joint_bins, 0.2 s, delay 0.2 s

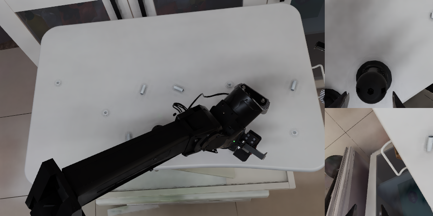R joints 10 105 104 -72 8 -141, 402 -269 114, 22 -12 -97, 51 86 1, 24. L joints -53 101 86 -42 -8 -11, 285 -28 65, 32 -25 -91, -61 -79 0, 47. Camera 0 11 849, 40 14 -90, 5 -99 -13

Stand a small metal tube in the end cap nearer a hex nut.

136 131 127 133 130 131 68 138 134 136 119 133 109 139
